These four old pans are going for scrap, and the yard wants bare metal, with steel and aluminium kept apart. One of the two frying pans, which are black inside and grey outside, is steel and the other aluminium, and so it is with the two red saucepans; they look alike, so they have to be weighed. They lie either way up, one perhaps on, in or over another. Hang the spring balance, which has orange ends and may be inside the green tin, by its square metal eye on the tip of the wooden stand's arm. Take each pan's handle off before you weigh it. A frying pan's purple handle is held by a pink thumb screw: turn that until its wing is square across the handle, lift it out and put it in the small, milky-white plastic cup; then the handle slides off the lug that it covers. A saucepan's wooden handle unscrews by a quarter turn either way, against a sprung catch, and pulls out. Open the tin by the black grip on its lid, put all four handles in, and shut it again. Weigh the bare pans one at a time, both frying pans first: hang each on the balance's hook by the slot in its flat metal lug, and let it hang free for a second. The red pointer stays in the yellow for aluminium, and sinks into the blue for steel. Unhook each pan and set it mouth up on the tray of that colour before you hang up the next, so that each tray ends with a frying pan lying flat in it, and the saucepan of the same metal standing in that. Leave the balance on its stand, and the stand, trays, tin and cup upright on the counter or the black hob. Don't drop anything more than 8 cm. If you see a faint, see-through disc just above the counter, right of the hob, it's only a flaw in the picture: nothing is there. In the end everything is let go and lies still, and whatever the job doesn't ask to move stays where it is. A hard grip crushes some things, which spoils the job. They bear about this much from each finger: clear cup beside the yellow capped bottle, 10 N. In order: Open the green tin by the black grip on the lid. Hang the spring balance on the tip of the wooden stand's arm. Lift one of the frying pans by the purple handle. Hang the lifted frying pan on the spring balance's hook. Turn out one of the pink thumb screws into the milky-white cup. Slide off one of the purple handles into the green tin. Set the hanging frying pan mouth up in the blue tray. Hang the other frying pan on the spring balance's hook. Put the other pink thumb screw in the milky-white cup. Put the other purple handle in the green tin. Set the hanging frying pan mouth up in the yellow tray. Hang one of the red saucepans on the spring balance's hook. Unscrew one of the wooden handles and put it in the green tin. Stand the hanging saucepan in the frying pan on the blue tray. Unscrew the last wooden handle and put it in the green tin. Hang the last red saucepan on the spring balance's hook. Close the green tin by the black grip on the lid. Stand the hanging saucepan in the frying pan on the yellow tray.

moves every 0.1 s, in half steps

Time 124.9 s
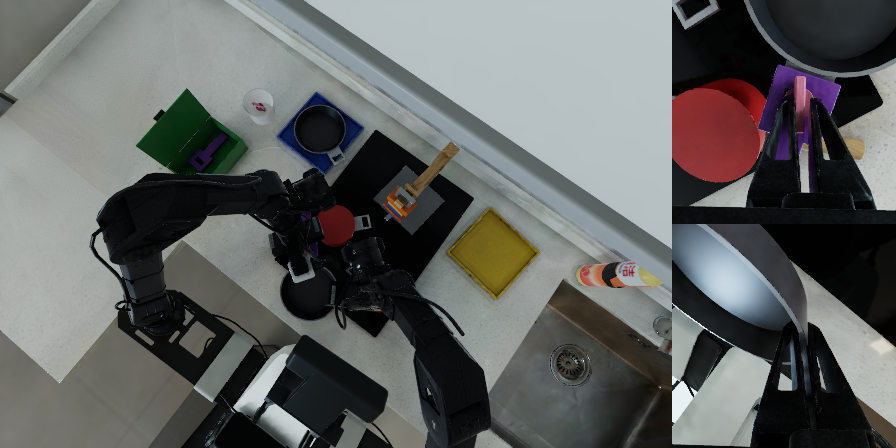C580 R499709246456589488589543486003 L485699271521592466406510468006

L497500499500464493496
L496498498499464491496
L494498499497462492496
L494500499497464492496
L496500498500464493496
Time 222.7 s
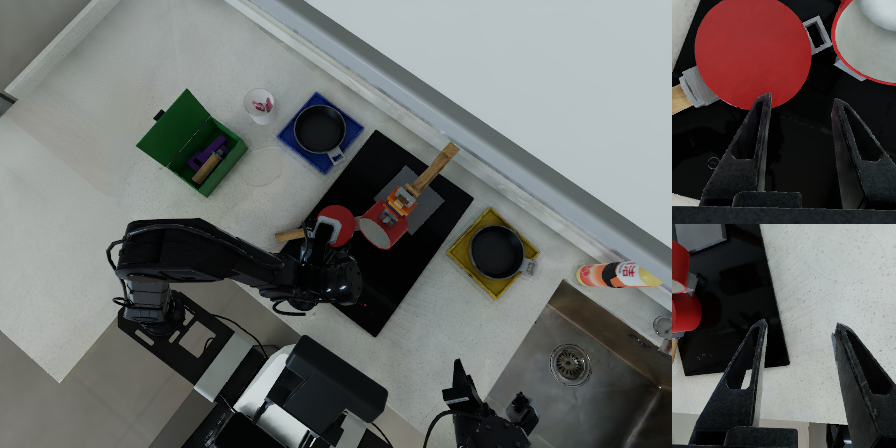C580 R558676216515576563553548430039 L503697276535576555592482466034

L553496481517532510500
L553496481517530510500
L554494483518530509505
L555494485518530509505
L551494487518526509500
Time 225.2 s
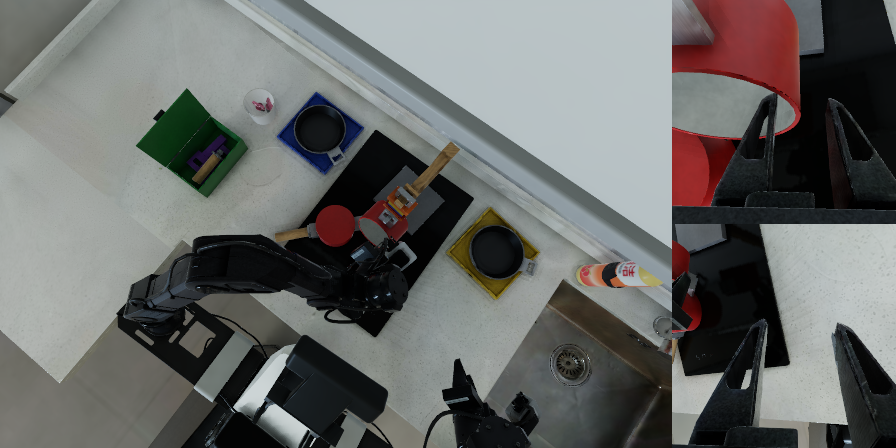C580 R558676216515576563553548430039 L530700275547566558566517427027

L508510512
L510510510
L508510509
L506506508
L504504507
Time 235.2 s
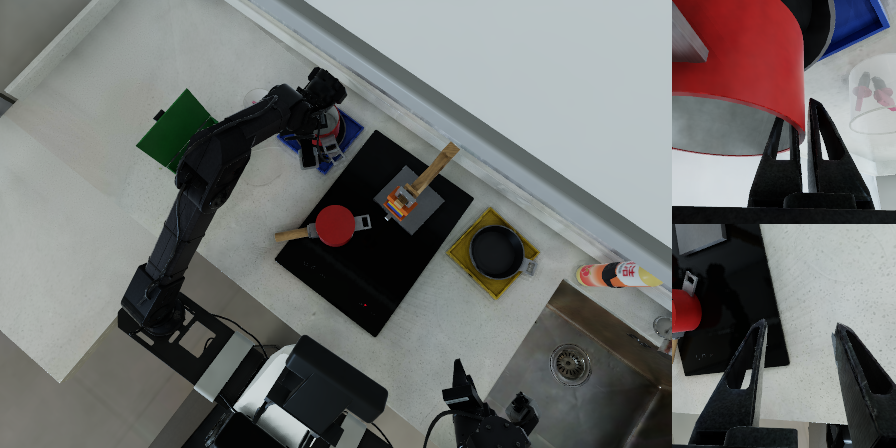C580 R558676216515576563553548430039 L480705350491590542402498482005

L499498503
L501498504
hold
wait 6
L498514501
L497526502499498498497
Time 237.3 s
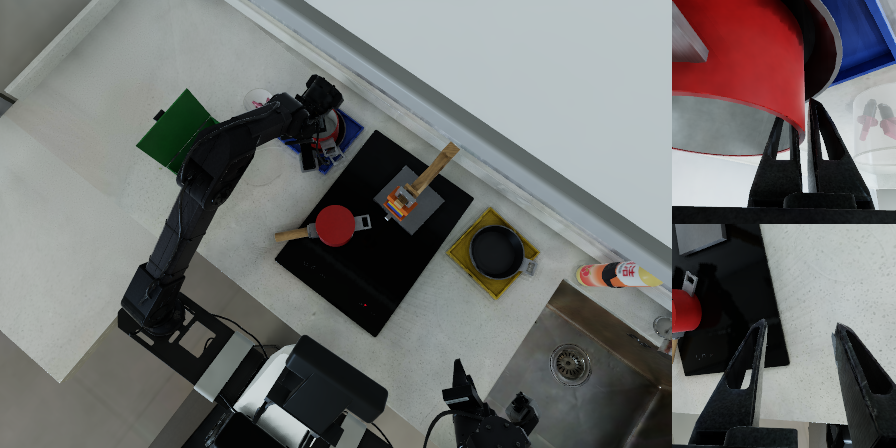C580 R558676216515576563553548430039 L479714351492591541402500481005

L499504498
hold
hold
L499502498500500500514
L499502498500500500514
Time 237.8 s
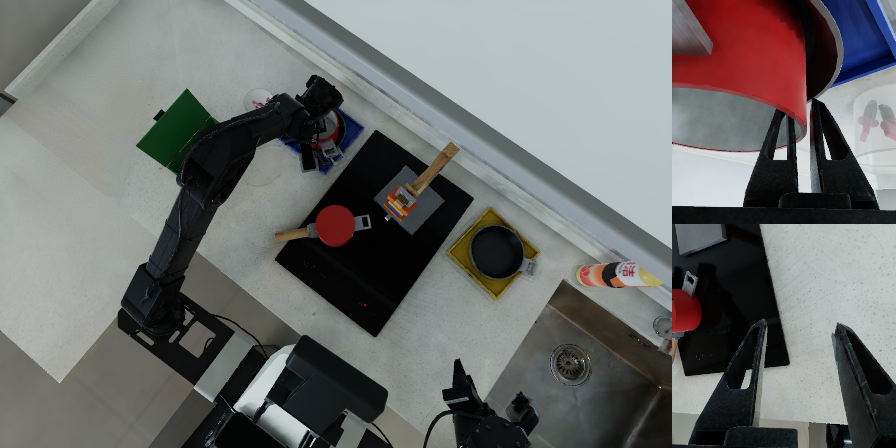C580 R558677216515576563553548430039 L480713351493590542402501481012

L499502498500500500510
L497506495
L497508495
L498506497
L499504498
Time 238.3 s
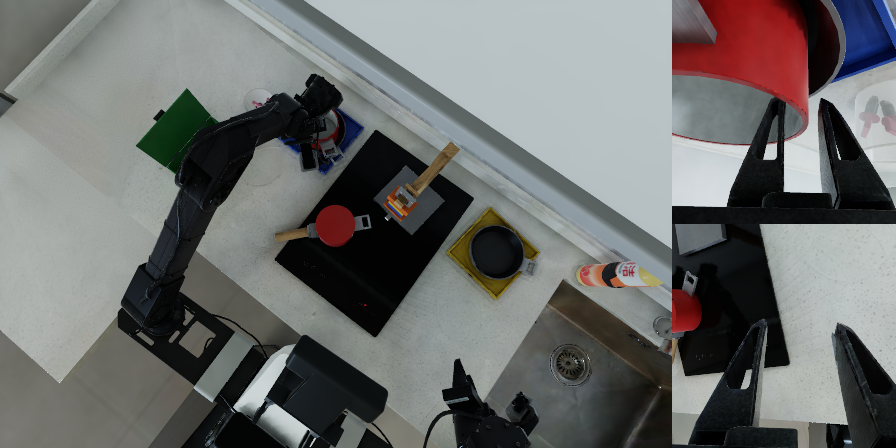C580 R558677216515576563553548430039 L480713351493590543402501481017

L500482490
L502458484
L504444481
L508438483
L508460490
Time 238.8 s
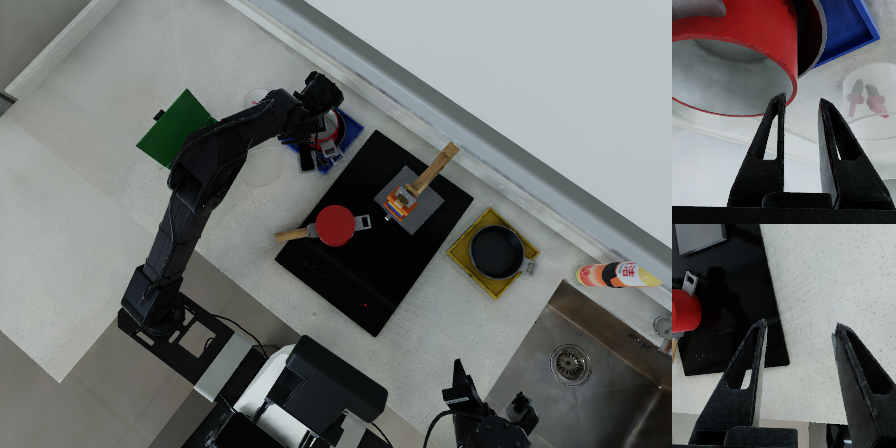C580 R558677216515576563553548430039 L479704347492591541402501481017

L505484497
L503496501
hold
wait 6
L500502478497486492500
L499504455493472483500
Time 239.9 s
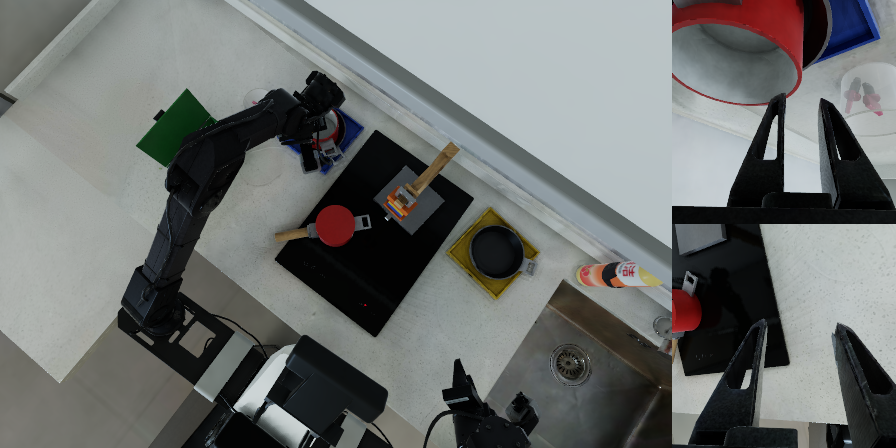C580 R558677216515576563553548430039 L480704345493591541404505473017

L497508439489468483506
L498504441490468482506
L498504441489468483505
L497506439489468483500
L498506441488468486505
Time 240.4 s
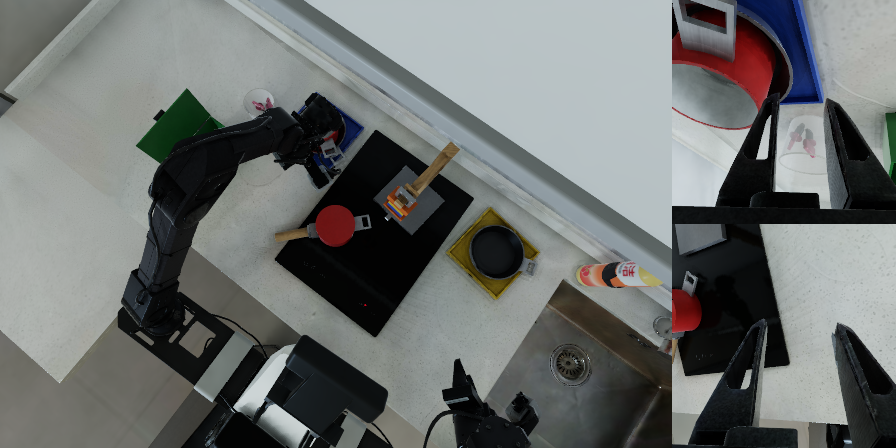C580 R558677216515576563553548430039 L480705331497595531419516443025

L497506439489468488500
L496506440489466488505
L497504439488466489500
L497504442488466489500
L498506441489468491500
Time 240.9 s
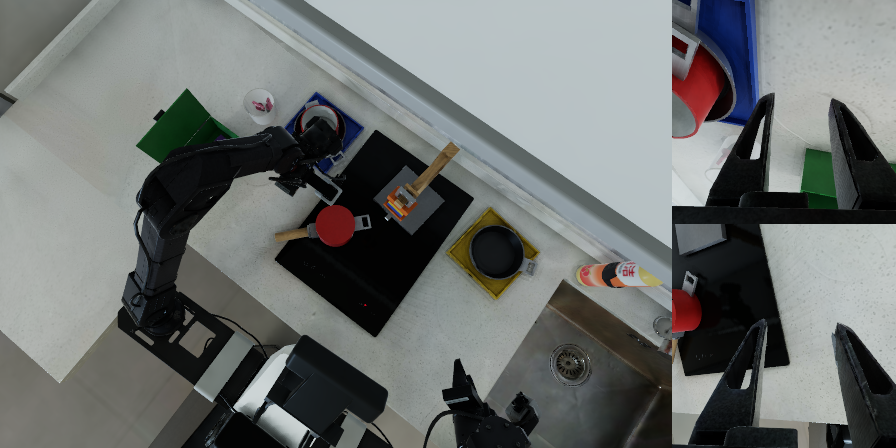C580 R558677216515576563553548430039 L479706317498598521445516418030

L496506440488466493506
L497506439488466493506
L497506439488466493506
L497506439487466495500
L496506440488466496500
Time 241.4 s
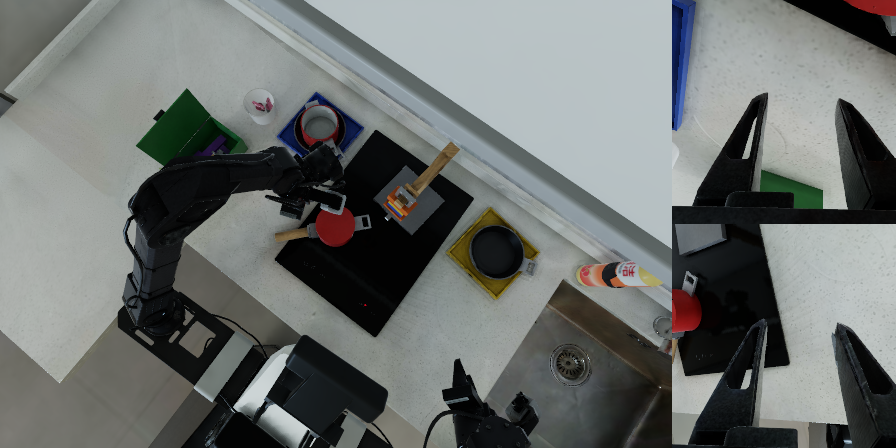C580 R558677216515576563553548430039 L479707302499599511477510403038

L496504440489464498500
L496502462493480500500
L498502468493486500506
L498504465493478500506
L496504462493478500500
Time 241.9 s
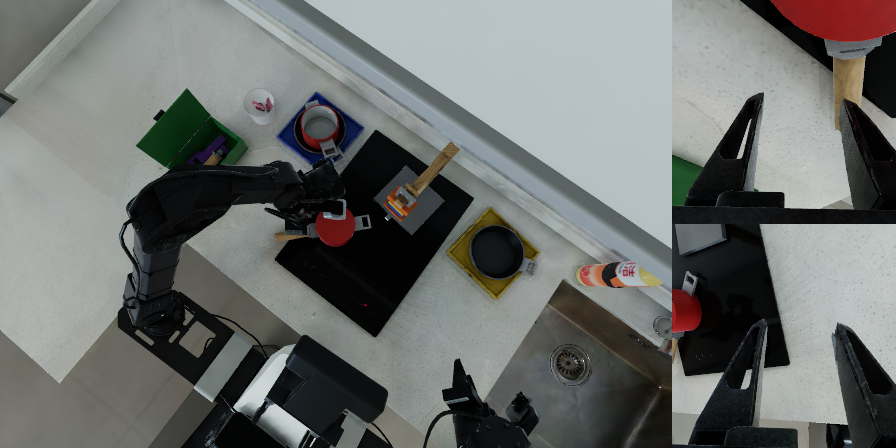C580 R558677216515576563553548430039 L479708294498600505498505400043

L495502475496490501500
L497502481497492499500
L499502481497488499500
L498502479496490501500
L498500482496490501500
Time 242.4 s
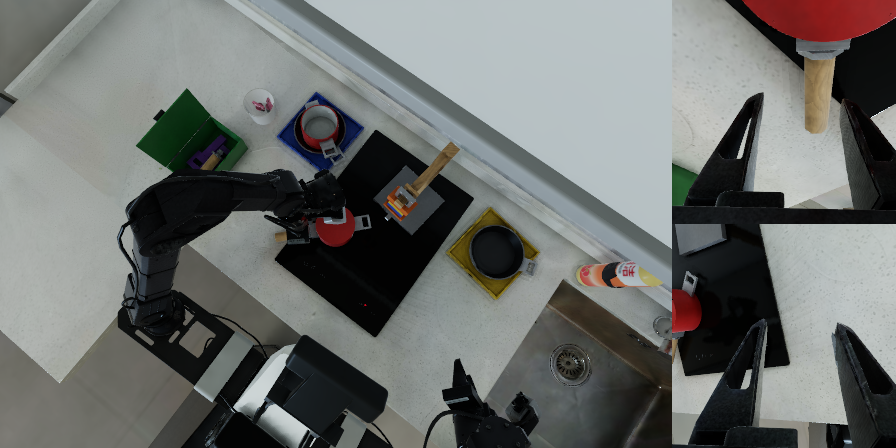C580 R558677216515576563553548430039 L479709289497600502510502400044

L498502482496490501500
L497502481496492501500
L498502482496492501500
L498500489
L497500495
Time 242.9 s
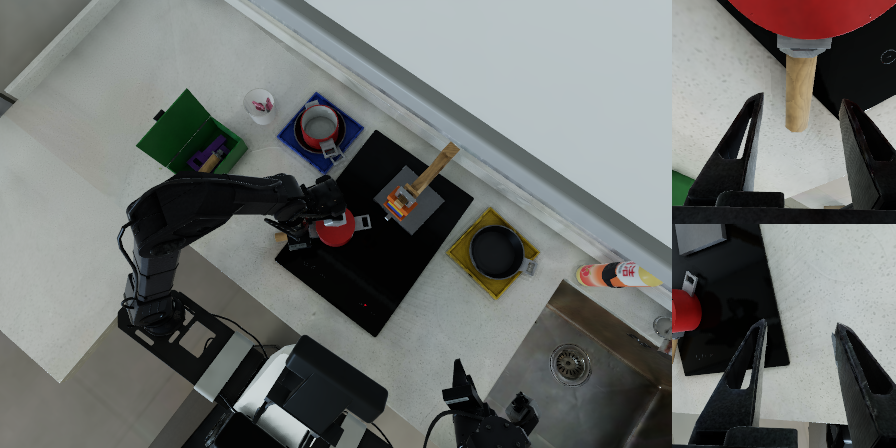C580 R558677216515576563553548430039 L479709285497600499517500401044

L498500497
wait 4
L496518498501500504500
L494534499498498508500
L494536499498498508500
L496534501499500506500
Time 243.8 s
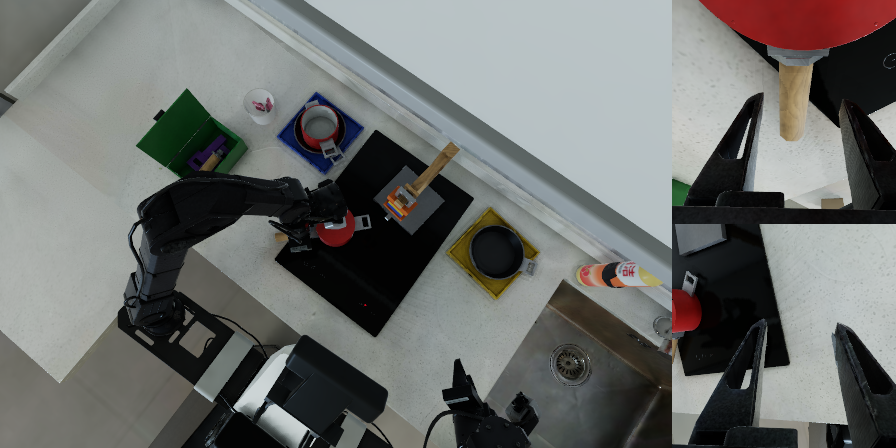C580 R558677216515576563553548430039 L478714284493600497518499402044

L497526502
L498522504
L497518502
L497518502
L497518502
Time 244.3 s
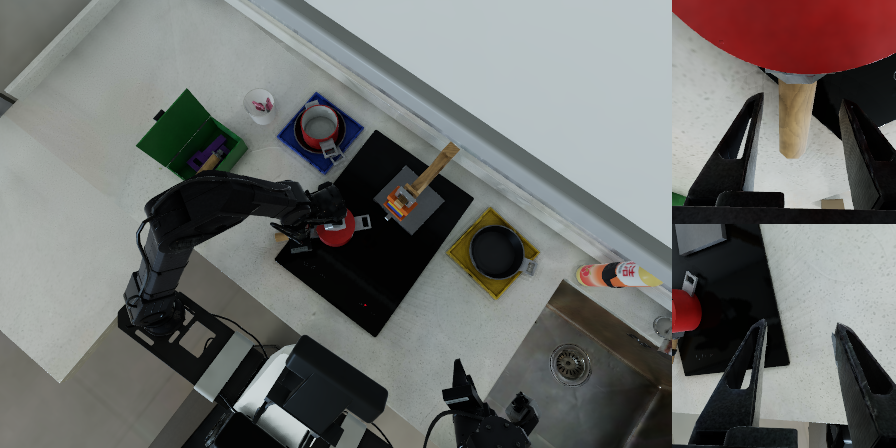C580 R558677216515576563553548430039 L478718284493600498518499402044

L498514504
L497510502
L499510503
L499508503501500502460
L498504501501500502460
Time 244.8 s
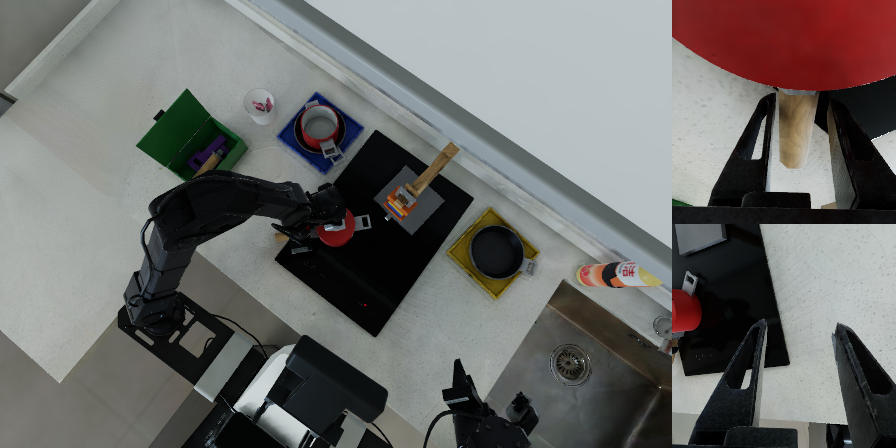C580 R558677216515576563553548430039 L477720284493600498518499402025

L499502503500500500472
L499502503500500500481
L499502503501500502481
L499502503500500500481
hold
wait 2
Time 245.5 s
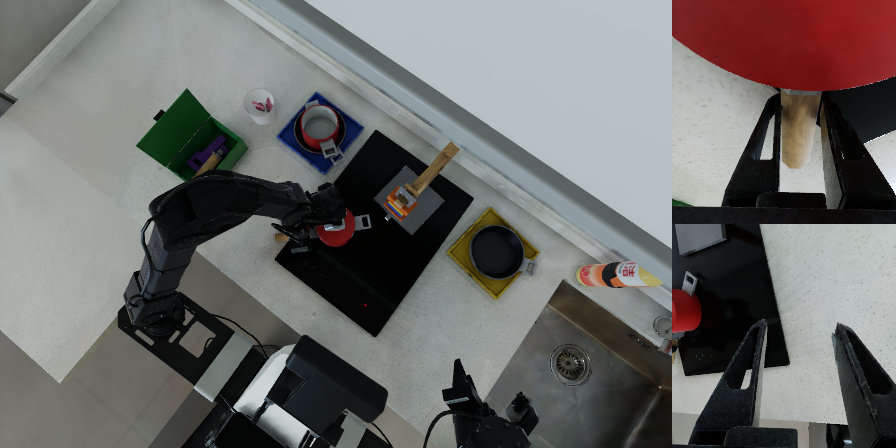C580 R558677216515576563553548430039 L477720284493600498518499402021

hold
R480508523506490508500 L498480501
R460514544511480517500 L500460500
R465518538507484514500 L500460500
R464522536506484513500 L506460498494500487490
R457522546511480517500 L504462492484500480490
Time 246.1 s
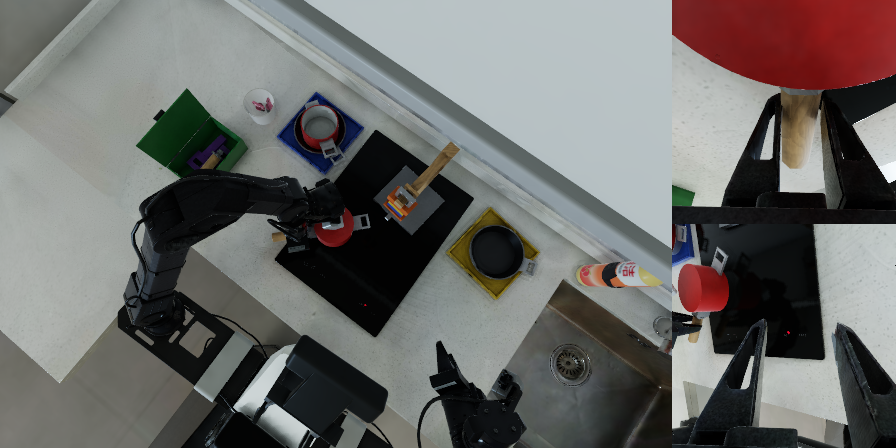C580 R549678225495570571556561444039 L477714284495600493517494402021

R464522536508484512500 L501466494486500483490
R466524535508486512500 L497478495484498484490
R454522546511480517500 L497484488479500480490
R463522537508484512500 L496486493484500484490
R464524536508484512500 L497486495483500482490
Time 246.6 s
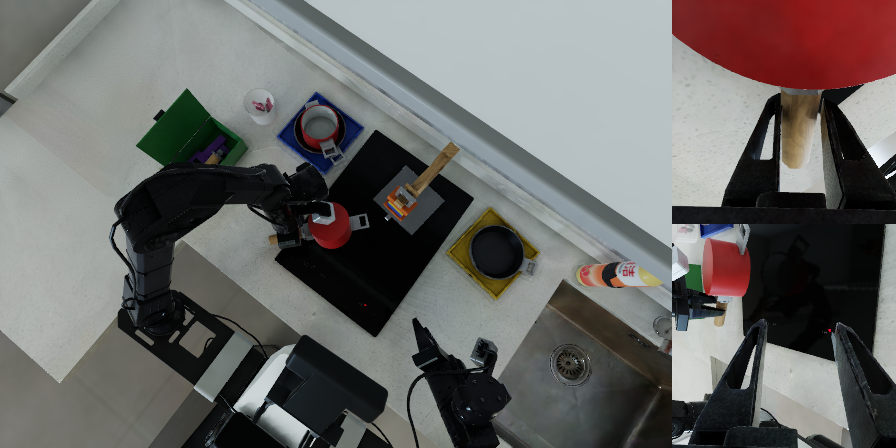C580 R539682236476561576555573458039 L475711282508597477515476404021

R454520546511478517500 L498486489477500477490
R464522536506484513500 L496486493483498482490
R465524538506484513496 L496486493484498484490
R456518549514480517500 L499484491478500479490
R466520542511486512500 L497488492483500482490
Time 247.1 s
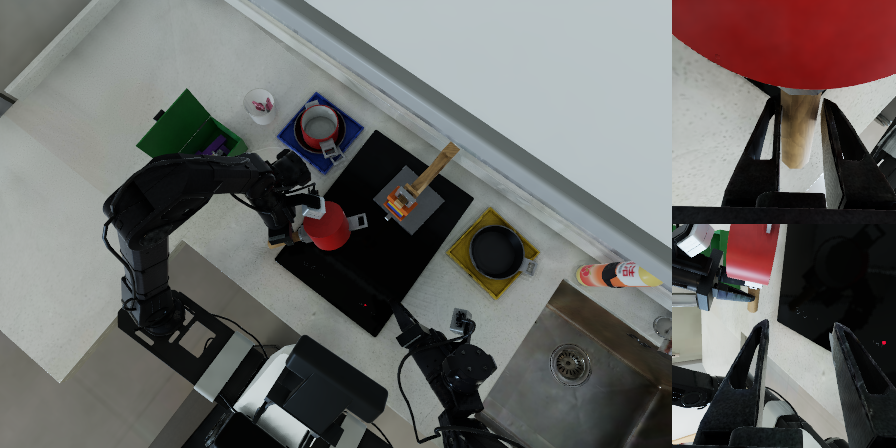C580 R529686246456549575550583475036 L475709280523589461510458410021

R465522541508486512500 L496488493482500483490
R454516550513480515500 L497486488477502480490
R461518543512484514500 L496488493483498485490
R460522541510482515500 L494490492482498483490
R453518549512478518500 L495486486478500479490
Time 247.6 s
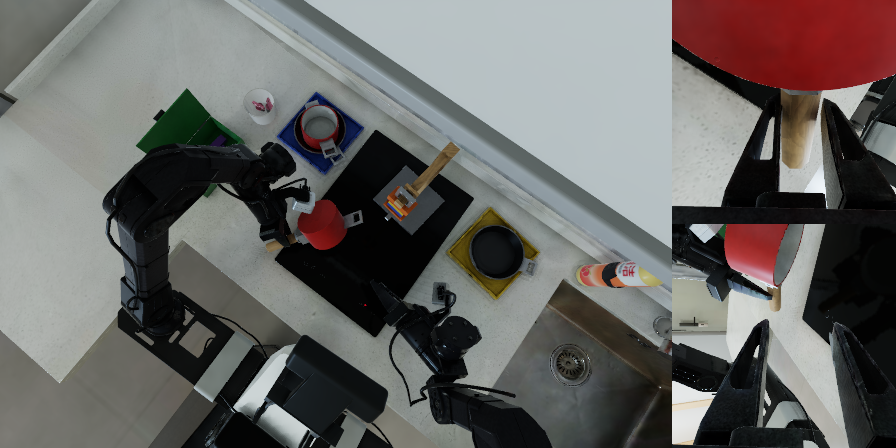C580 R519689256439535571541591491036 L474706278536576447502442418021

R463516545509484513500 L495490489483500485490
R460518544511484512500 L496488491480500485490
R452514550514480517500 L497484488475500478490
R459518542510484515500 L496488493480498485490
R458520541509484513495 L497488495483500485490
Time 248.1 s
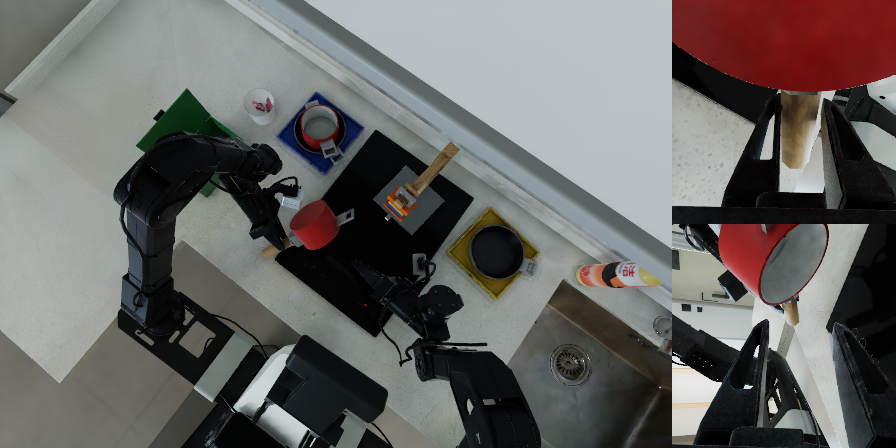C580 R511693265427522565531595503036 L472705276544562435494430429021

R450514548514480517495 L499484491478500479490
R457514544513482513500 L500486493482498483490
R458518541512484514500 L498488494481498486490
R456514542513482515500 L498486494480500482490
R458516541513484513500 L499488496480500485490
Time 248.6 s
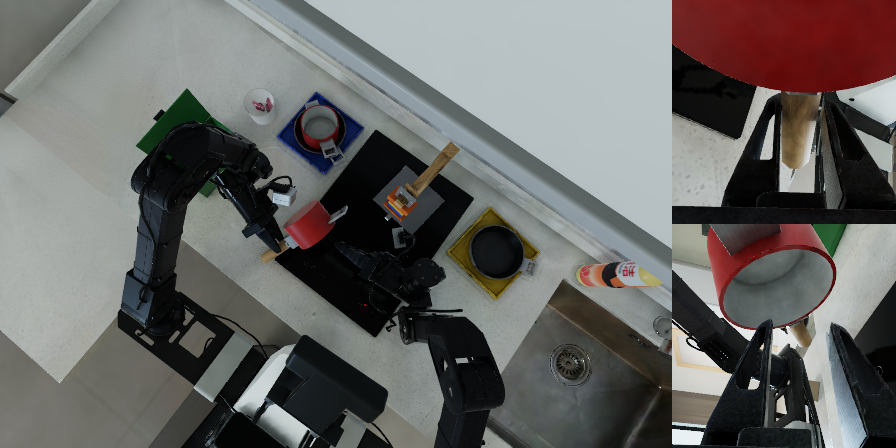C580 R500696276415503553515597519032 L470702274553541426480421442021

R475512524507490507500 L501492497487500492490
R479506519506492506500 L501492497490498492490
R477502520506492508500 L502488496492498491490
R475506520506492508500 L502490496490498492490
R477510516506492506500 L503492498493500493490
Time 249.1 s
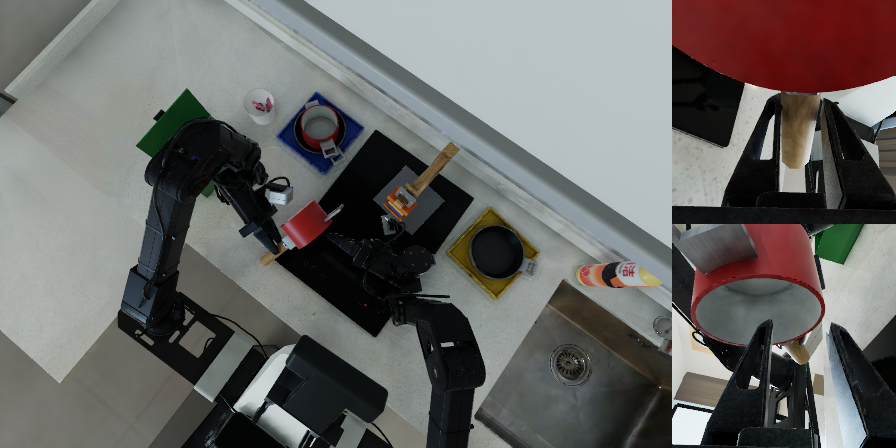C580 R496698281412496547508597524032 L470702273555531422476417450021

R482506512505492504500 L503492501494500494490
R483502511503494505500 L503490501496500493490
R485502510503494505500 L502492499496498493490
R482504510503494505500 L503492498494498494490
R485504510502496503500 L503492498494500494490
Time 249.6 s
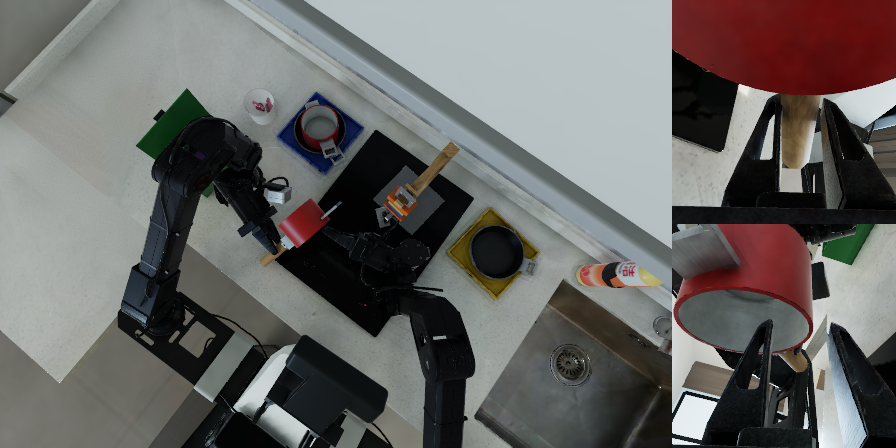C580 R493699284410492543504596527032 L469701272556525421472416454021

R489502505 L502492499
R491500501 L503494501
R493500500 L504494502
R492500498 L506494501
R493500497 L504494499
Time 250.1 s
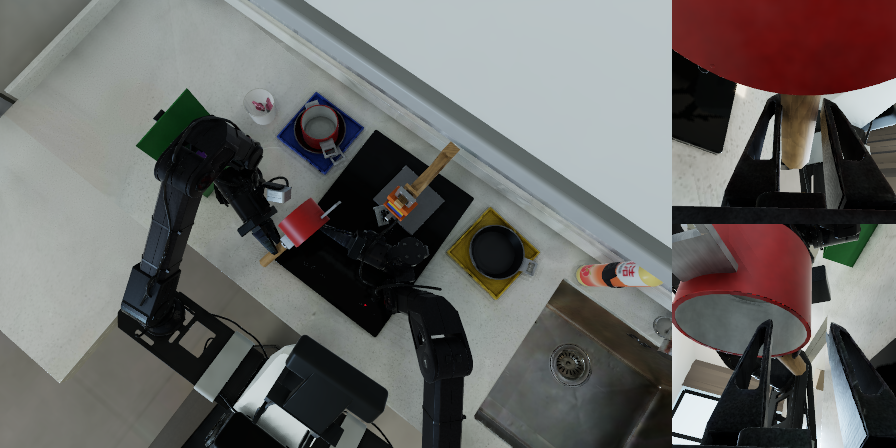C580 R493699285410491542503596528032 L469701272556524421472416454021

R494500499 L503494501
R496502498 L502496499
hold
hold
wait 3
R484504501494496502500
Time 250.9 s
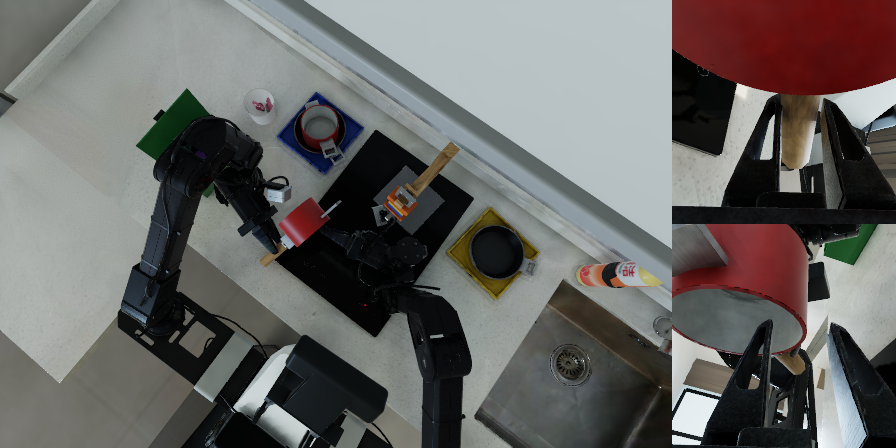C580 R492699285410491542503596527032 L470700272557524421471416454021

R472508502489494502500
R468508500488496501500
R476502504494498499490
R481498508500500500490
R486496512501502502494
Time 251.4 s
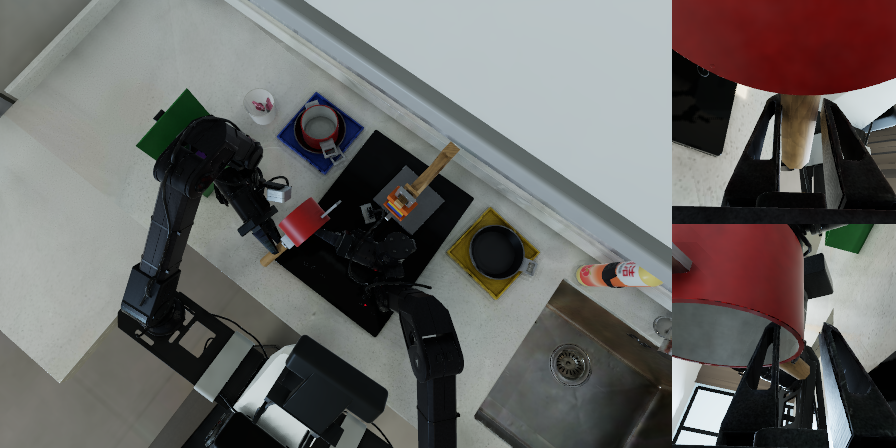C580 R485700285408492539501598521023 L470700272557524421471416454021

R487500509
R488500508
R490498507
R492498506
R493498504
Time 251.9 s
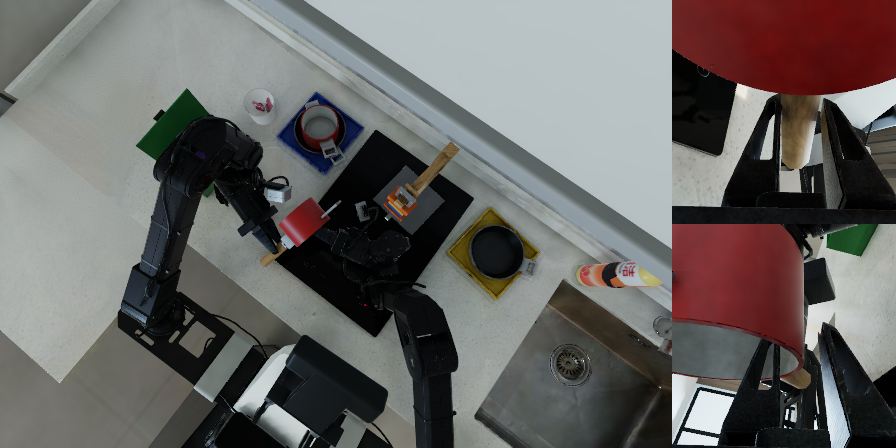C580 R483700286408492539500598521022 L470700272557524421471416454021

R496498505501500497477
R501500504501500497477
R501500504500502500491
R501504502
R501504502
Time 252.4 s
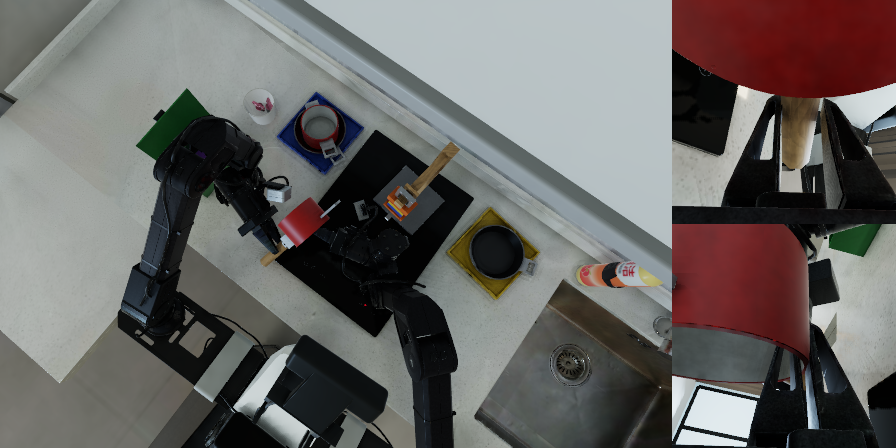C580 R482699286408492538500598522005 L470700273557524421471416454021

R502504503
R502502503
R501504502
R501504502
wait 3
L500500500510490508490
L501500502522482514490
L502498499531480513490
L502498499531480513490
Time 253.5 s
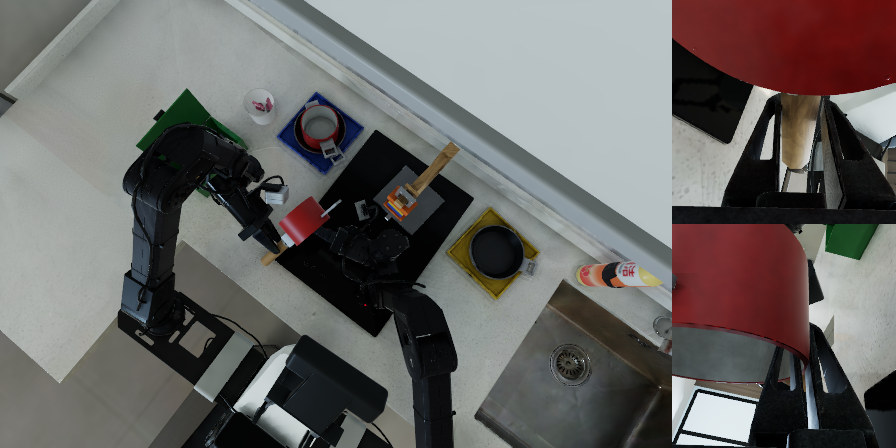C580 R483700287409492540501598521005 L470701273561541433488421440021

L502498499531480513490
L502498499531480513490
L502498499531480513490
L503498501531480513490
L501498502531480513490
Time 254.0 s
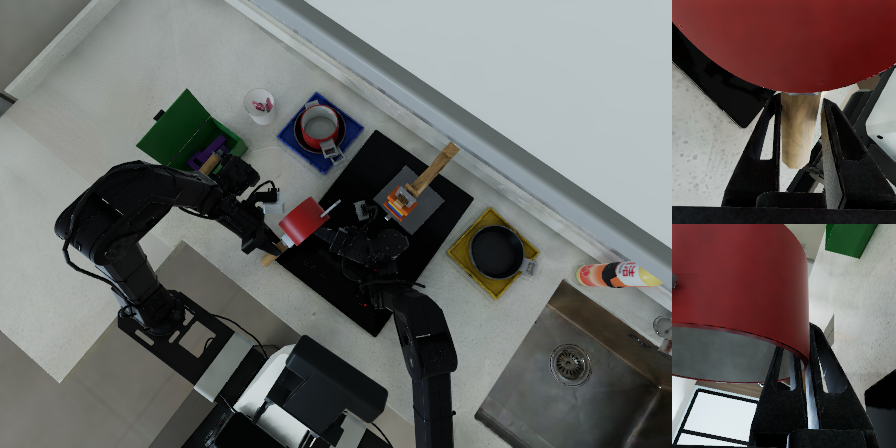C580 R482700287408492540501598521005 L470702273562566458513438423021

L502498503529480514490
L502498503529480514490
L503498505530480516490
L503498505530480516490
L505496504529482514490
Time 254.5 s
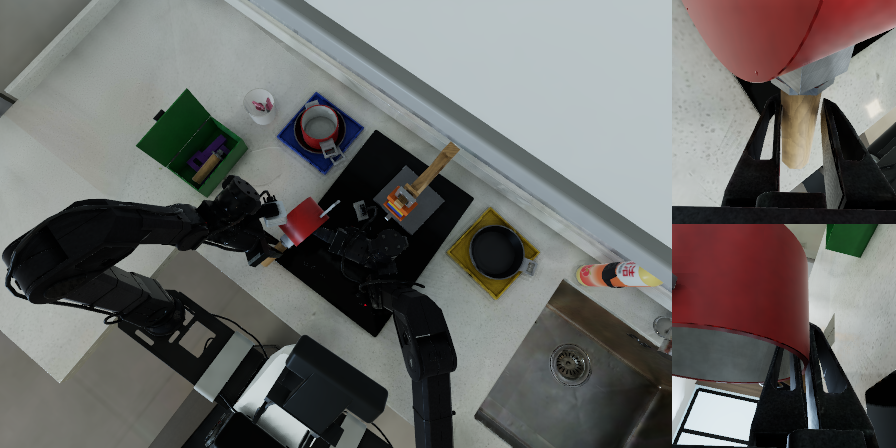C580 R482700286408492539501598521005 L469702274554583487536463415021

L505496504529482514490
L506498506530480516490
L506498506530480516490
L506496506527482515490
L506496506527482515490
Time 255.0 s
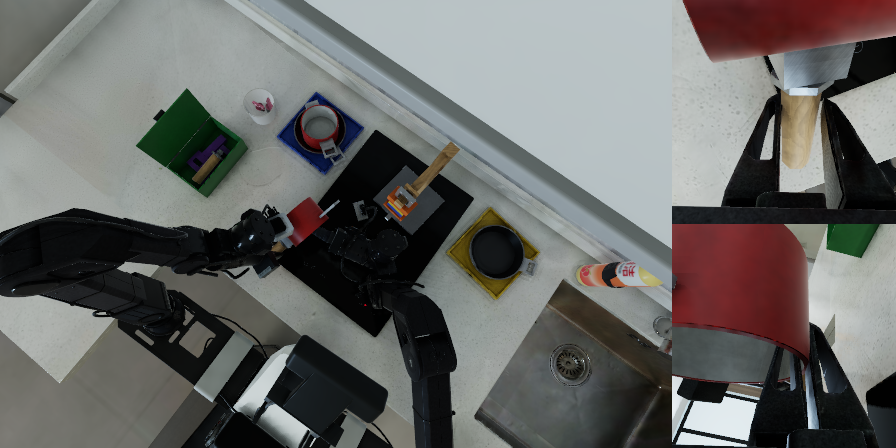C580 R482700286408492539501598521005 L469702274539591516554492416021

L505498504528480517490
L506498506528480517490
L507498507528480517490
L509498506518488509490
L508498504506496501490
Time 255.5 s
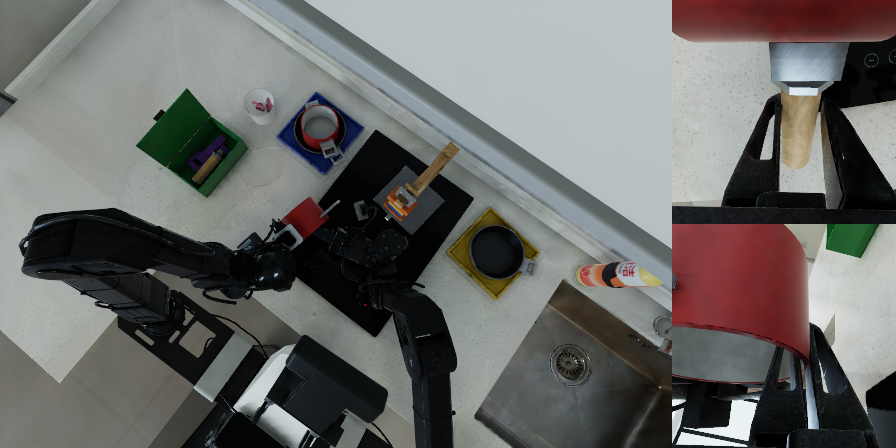C580 R482700286408492539501598521005 L468702274523590538563516424021

L506498506
L506498506
L507498507502496496490
L507498507
L506498506
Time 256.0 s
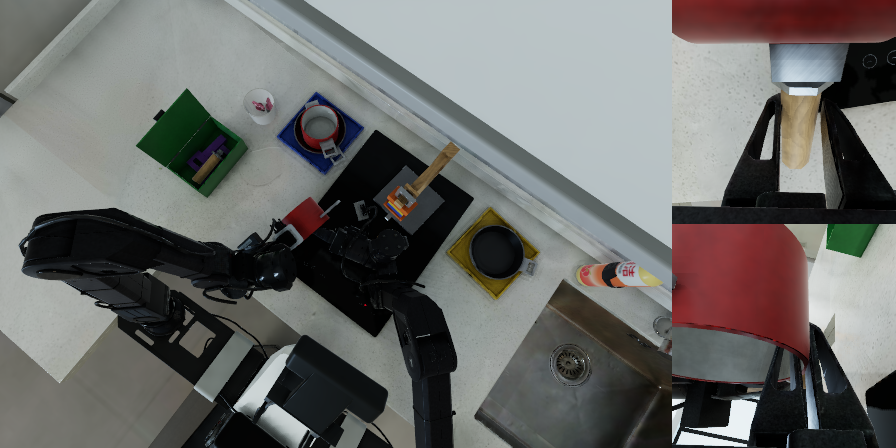C580 R482700286408492539501598521005 L469702274523590538563515424021

L505498504
L502498503
L502498503
hold
hold
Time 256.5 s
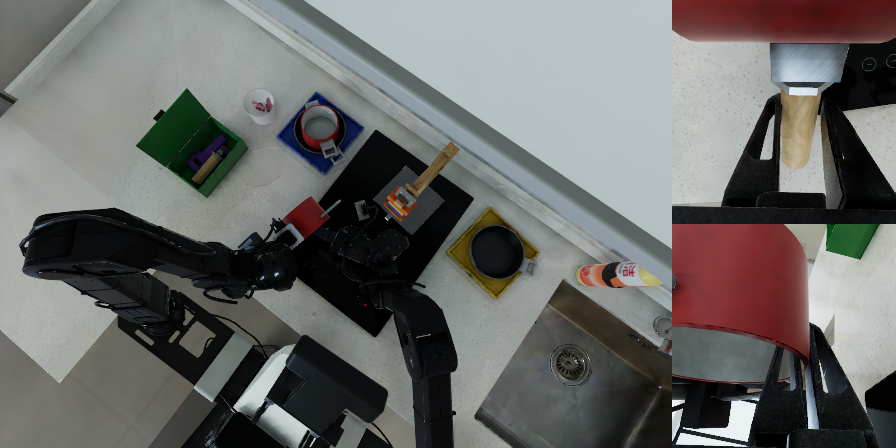C580 R482700287409492540501598521005 L469702274523589538564515425021

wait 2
L498498497494498506490
L494498494489498512490
L489504491492500510490
L485508488496500505490
L480514485496500505490
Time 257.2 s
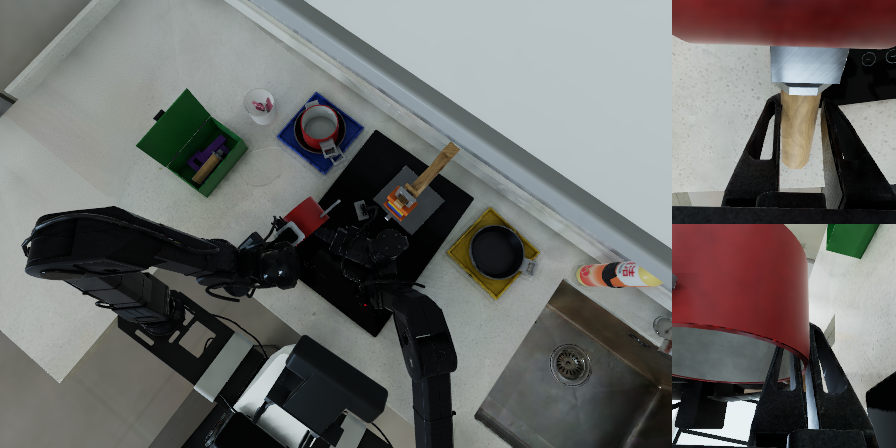C580 R482700287408492540501598521005 L469701274520591535566514426021

L476514482497502507490
L478512486497504507490
R504498502 L477512487497504507490
R504498502 L478512486497502507490
R504498502 L477514484496502508490
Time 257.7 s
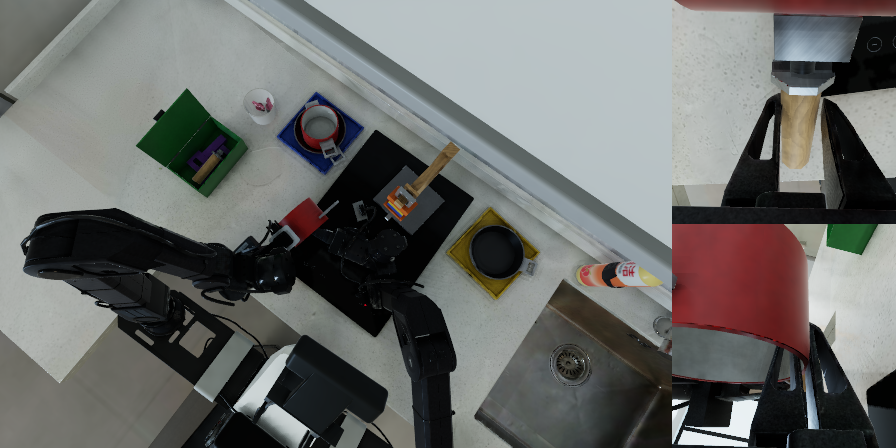C580 R482700286408492539500598521005 L466703272519592535567514427021

R502498503 L480514485497502507490
L478514486496502505490
R496498498 L481512486496504505490
L486510490496504505490
L492506491
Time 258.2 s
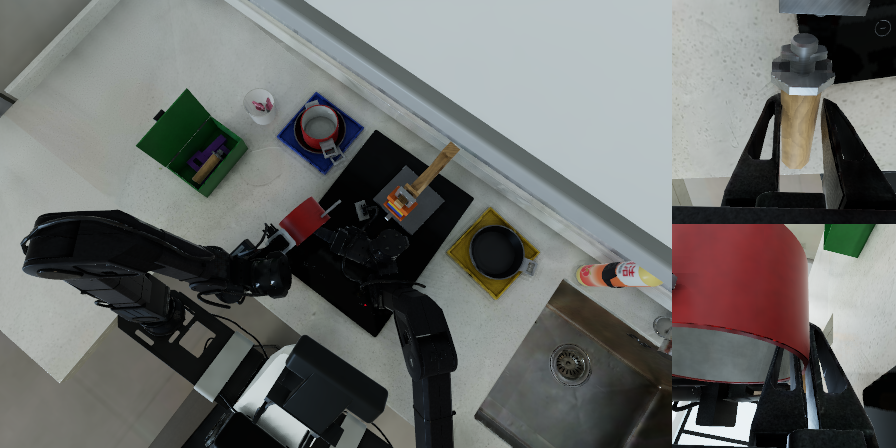C580 R483701287408493540501598520005 L463704270517592534566515427021

L493506493
L493506493
L493506493
L494504494
L495502496
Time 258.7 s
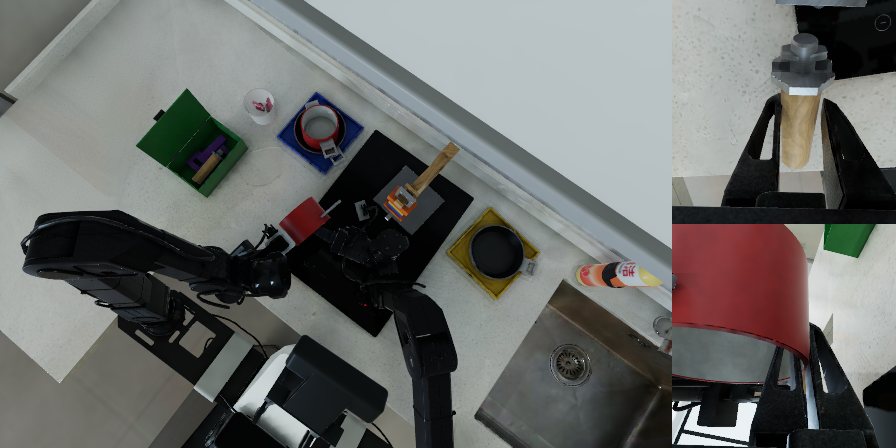C580 R483701287408493540501598520005 L463705270517593533566514426021

hold
hold
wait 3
R509496496493512493496 L476502511505496504490
R520494491487524485496 L451504521508492509490
R522486485486524483496 L446494541509488513490
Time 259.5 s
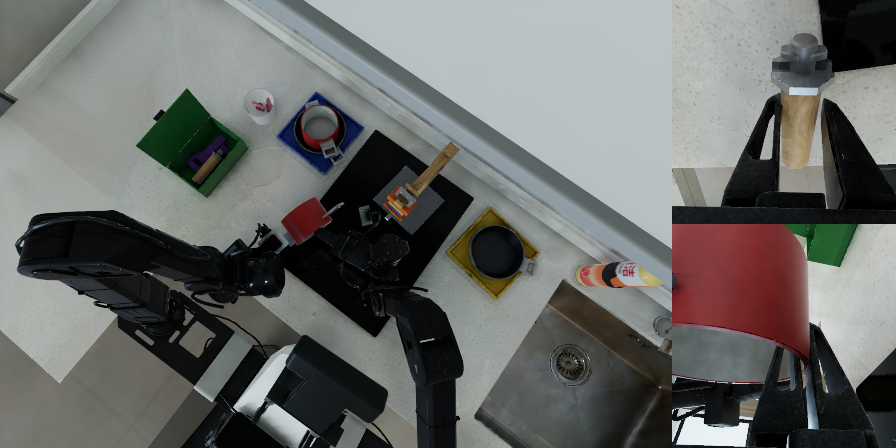C580 R485701286413501550510598515005 L457706272511593536566520428021

R520484487488520486496 L456482559507488514490
R515490487489516488496 L464476565509486513490
R515494487489518488496 L470476566510484510490
R518492488489518488496 L466478567509486513490
R517488489491516487496 L466478567509484513490
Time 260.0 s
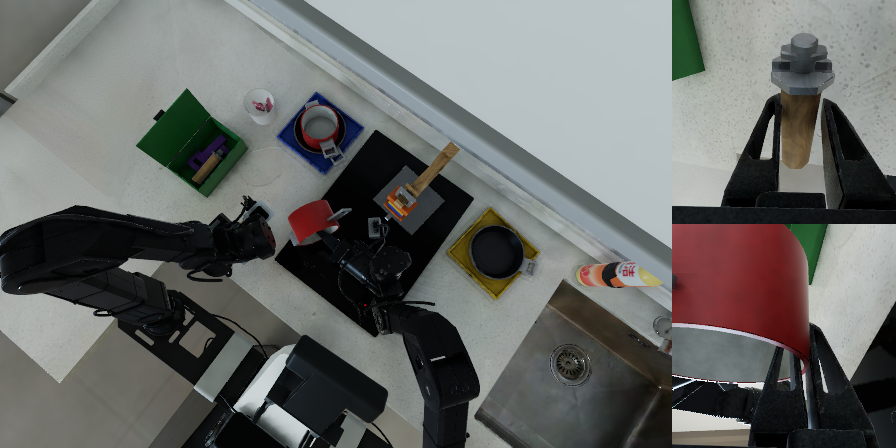C580 R490700284424517563523597502005 L446701287495591542568534435021

R519488489491518487496 L467480568509484513490
R518488488491518487496 L467482568509486513490
R515488487491518487496 L464482568509484513490
R517488489491518487496 L463486566509484513490
R517488489491518487496 L462488569510484515490
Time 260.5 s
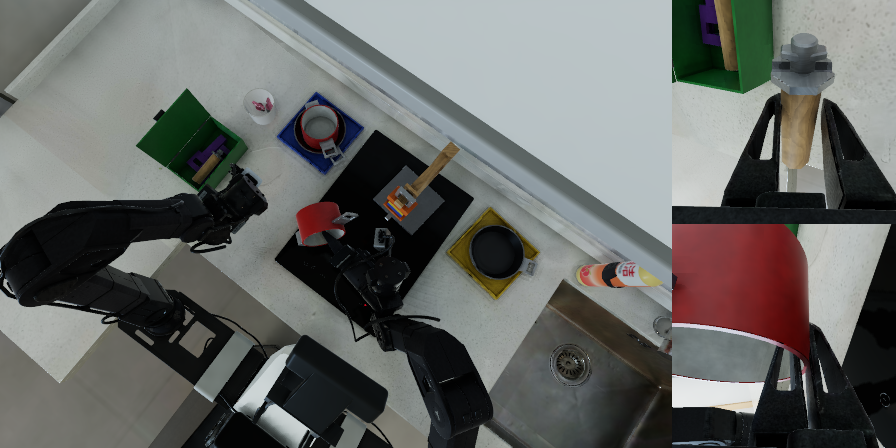C580 R494698282438530572534594491005 L438698301481587546570545444021

R519488489491516487496 L461490567508484516490
R518488488493516486496 L462494569508484516490
R519488489493518486496 L461500570508484519490
R518488490493518486496 L461504567508484519490
R518488490493518486496 L461508567505484518490
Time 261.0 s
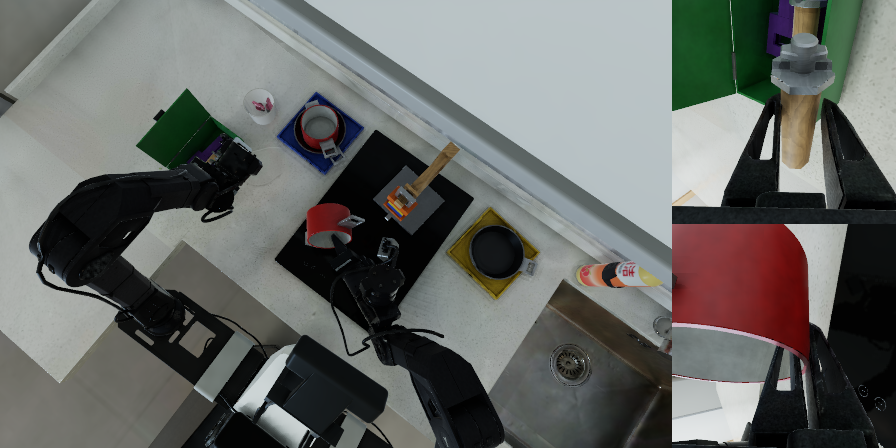C580 R499697279456543579544587477005 L429698316462580547568559455021

R518488490493516486496 L461512567505484518490
R518488490493516486496 L460516566503482519490
R522486490492520484496 L463530559501486516490
R524486489490522482496 L465542552501488512490
R516486492494514487496 L473534535503492508490
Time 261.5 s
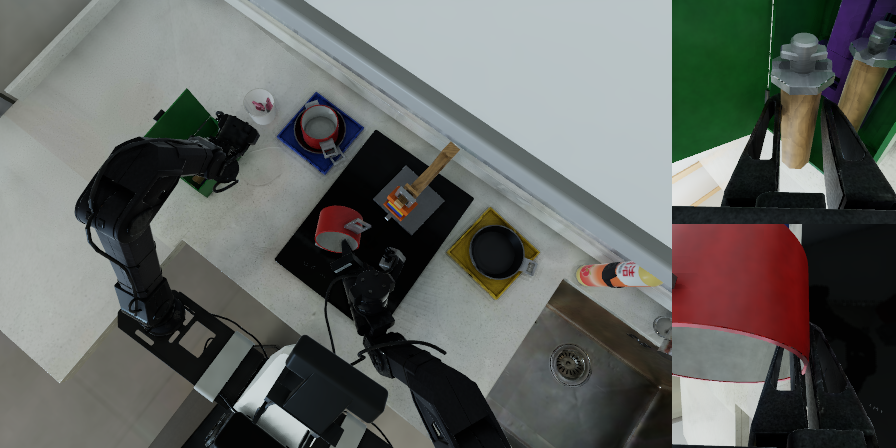C580 R505696276479556580552576461005 L419705331445573542563569464021

R518484495495516486496 L480536523502496503490
R530484494493524478496 L483546518
R530480491492524477496 L487534509
R529478493493524476496 L492516498
R532478493493524476496
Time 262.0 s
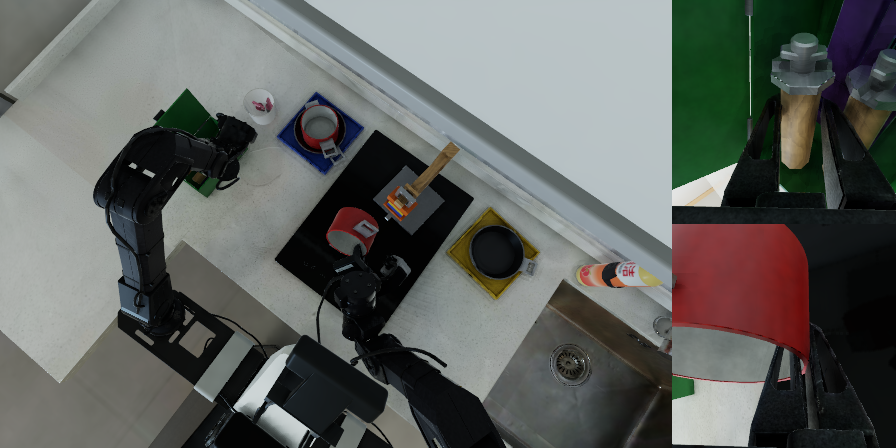C580 R513694273508564576557560444005 L417712333444572541563569464021

R530480491493524476496 L498496504
R518484498495514486496 L498498504
R513486498497510488496 L498498504
R521488495496514483496
R519488497496514483496
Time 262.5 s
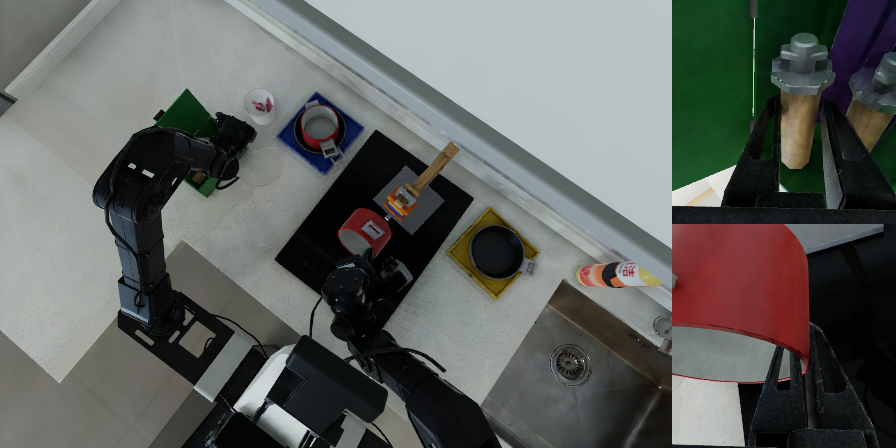C580 R519692271529565571558547433005 L416712334444572542563570465021

R510494500499508491496
R507496500499506491496
R513494498499508488496
R513494498498508487496
R515494497498508487496
